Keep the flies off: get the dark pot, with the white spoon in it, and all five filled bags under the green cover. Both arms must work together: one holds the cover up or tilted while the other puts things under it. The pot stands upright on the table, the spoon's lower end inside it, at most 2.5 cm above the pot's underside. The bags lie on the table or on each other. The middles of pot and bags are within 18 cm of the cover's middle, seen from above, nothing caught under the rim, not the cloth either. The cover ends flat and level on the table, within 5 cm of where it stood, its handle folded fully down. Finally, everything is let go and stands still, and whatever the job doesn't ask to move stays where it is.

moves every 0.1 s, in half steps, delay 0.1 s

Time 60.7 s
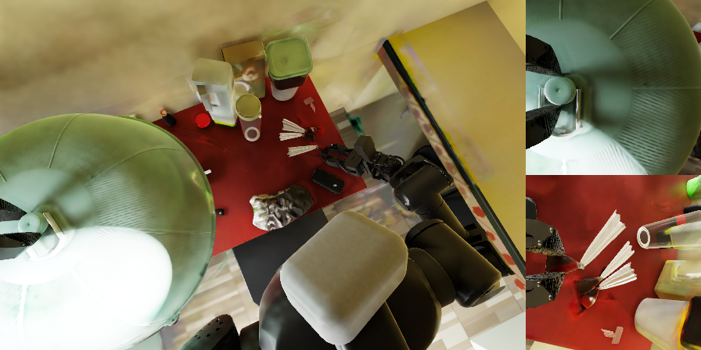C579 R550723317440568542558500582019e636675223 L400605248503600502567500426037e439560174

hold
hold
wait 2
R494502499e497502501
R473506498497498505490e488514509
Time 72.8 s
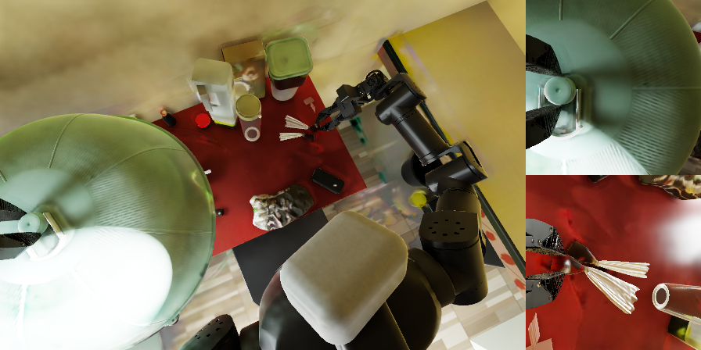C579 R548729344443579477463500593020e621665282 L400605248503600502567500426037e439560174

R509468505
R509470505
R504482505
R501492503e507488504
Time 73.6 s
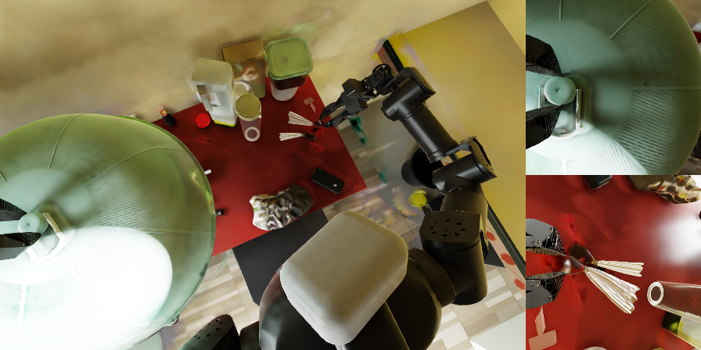C579 R550724345443579477463500593020e624662283 L400605248503600502567500426037e439560174

R493498496e501502498
R479496480499498502490e501508494
R463494461e501514487
R449490442496496502490e501522479
R440482425495494504490e501526475
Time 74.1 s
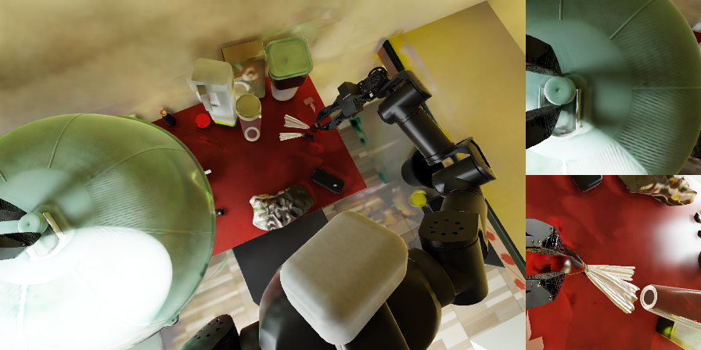C579 R545722340443579476462501593020e624664281 L400605248503600502567500426037e439560174

R438476414497494505490e505528470
R441470409498496503490e506528464
R446464408500498504490e506528464
R455460409499498506490e507526462
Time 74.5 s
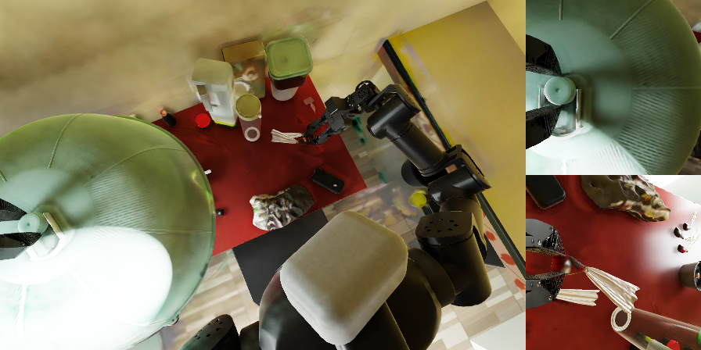C579 R533717323442577473460502592020e625669275 L400605248503600502567500426037e439560174

R466462418499500506490e508522465
R475466430e507518469
R483474447500500504490e506514475
R489484468e503508483
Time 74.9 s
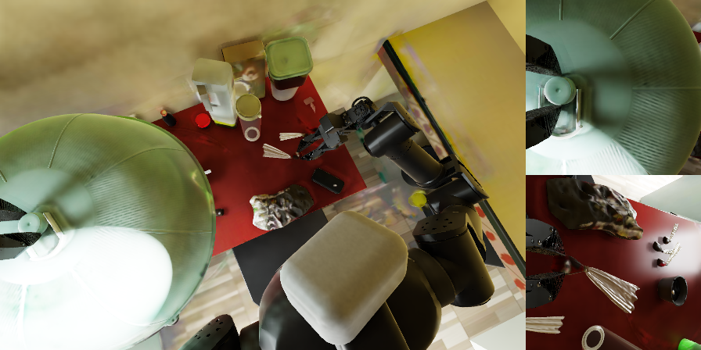C579 R526710308439574472460502592020e626673269 L400605248503600502567500426037e439560174

R497494486e503504492
hold
hold
hold
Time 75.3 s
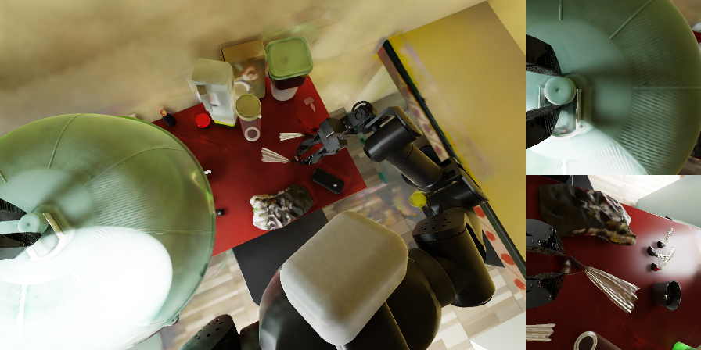C579 R525708305439574472460502591020e626674268 L400605248503600502567500426037e439560174

hold
R493502500e498502499
R469506493499502506490e488508500
R436510482495502511490e475516503
R406516465491502515490e460524508
R381518452489502517490e446528511
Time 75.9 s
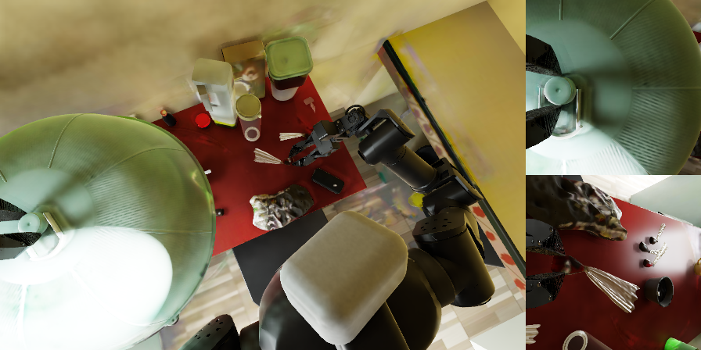C579 R516710303434570472462501592020e622676268 L400605248503600502567500426037e439560174

R363518436488502516490e433530513
R350516419486500515490e421528517
R346516403487498513490e416524518
R350518389489496510490e411520518
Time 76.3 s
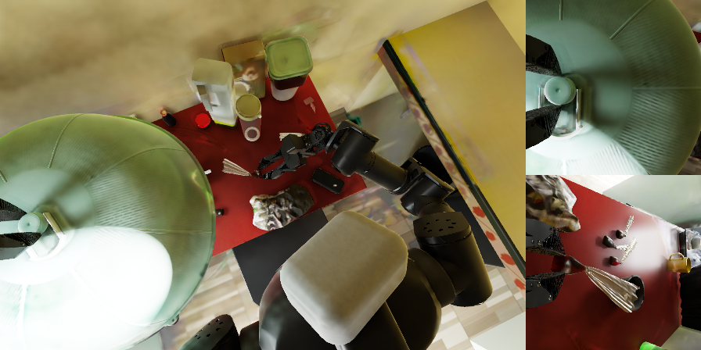C579 R488713290425559469464504593020e609682270 L400605248503600502567500426037e439560174

R359518375492494505490e407514518
R374520368497492501490e407508518
R393522365501490498490e411502515
R414526369505490496490e417496512
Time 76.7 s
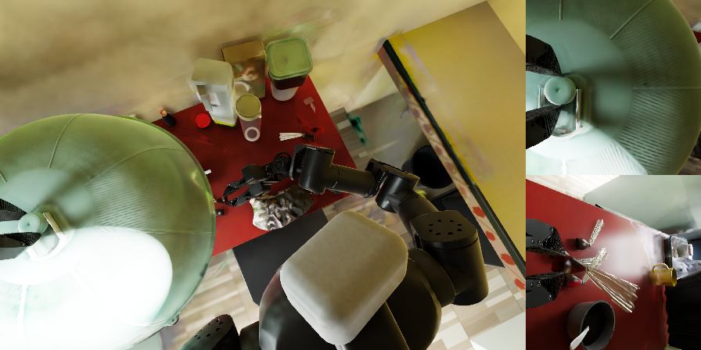C579 R460717266424555465462506592020e591685273 L400605248503600502567500426037e439560174

R435530380509490494490e425492510
R456530395511490493490e434490508
R472530417510490495490e447490505
R483524440508492495490e462490505
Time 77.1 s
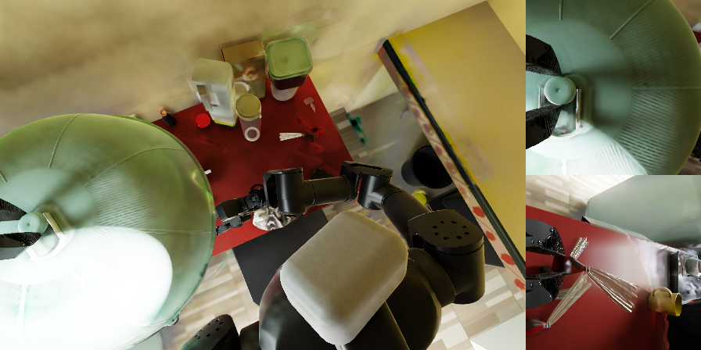C579 R447722244428559464457502590020e577683275 L400605248503600502567500426037e439560174

R492516467507496497490e476494504
R498508487e489496503
R502504497
hold
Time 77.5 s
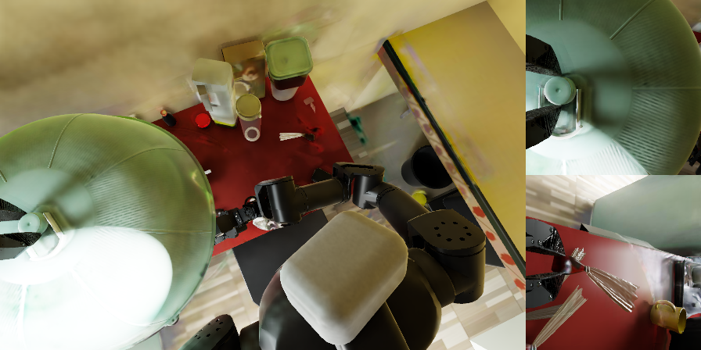C579 R446724237430562465455500589020e572682275 L400605248503600502567500426037e439560174

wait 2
R500514500
R500526500
R502534501
R503536499
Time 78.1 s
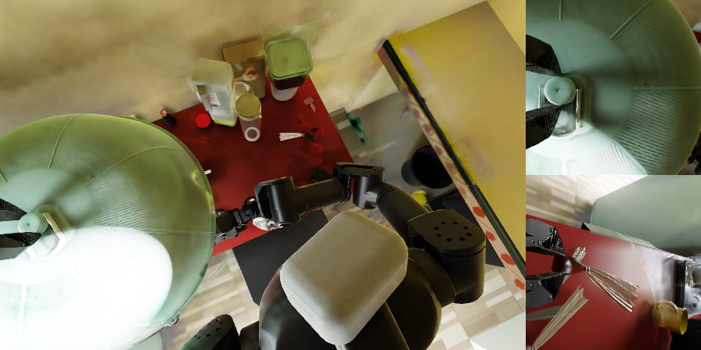C579 R445727237429561465455499589020e572683275 L400605248503600502567500426037e439560174

R503536499
R504536500
R503534499
R503530499499500497490e497496505
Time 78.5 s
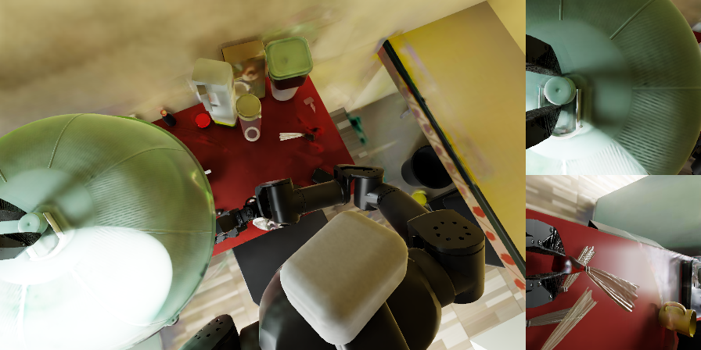C579 R445733238429561465455499589020e573683274 L400605248503600502567500426037e439560174

R503518499499500497515e497494508
R501506503500500500515
R499502502500500500513
R502504501498500499506
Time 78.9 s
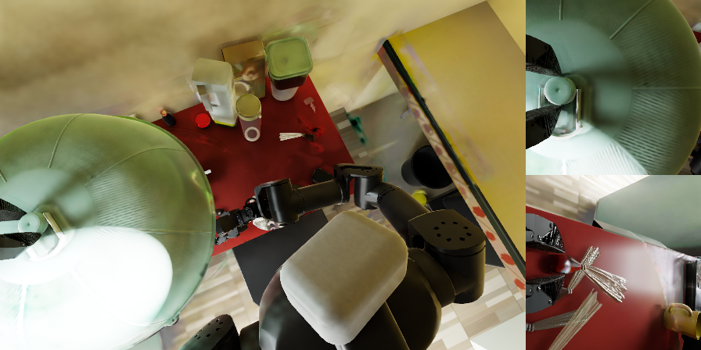C579 R445736237430562465455500589030e573683275 L400605248503600502567500426037e439560174

hold
hold
hold
hold
R502488504500500500511
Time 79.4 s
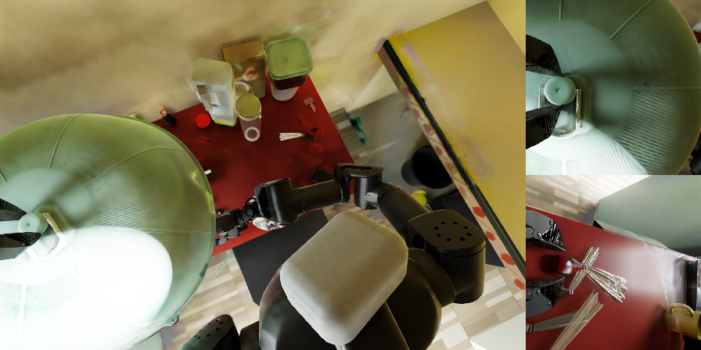C579 R446736237430562464455501589033e573683275 L400605248503600502567500426037e439560174

R505476503500500500511
R504468505502500501508
R504468505
R506468506
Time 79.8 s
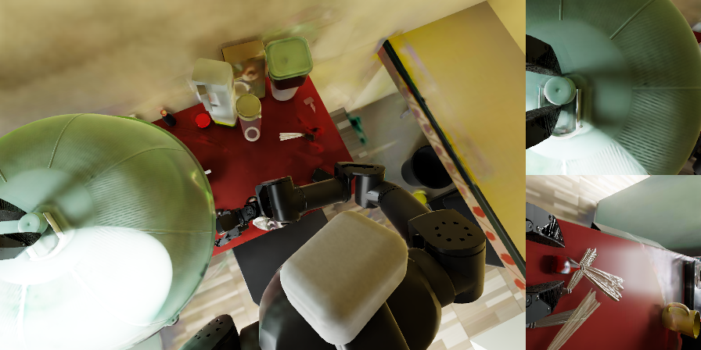C579 R447732238430562464455501589043e574682276 L400605248503600502567500426037e439560174

R504468505
R504468505
R505472503
R502484504
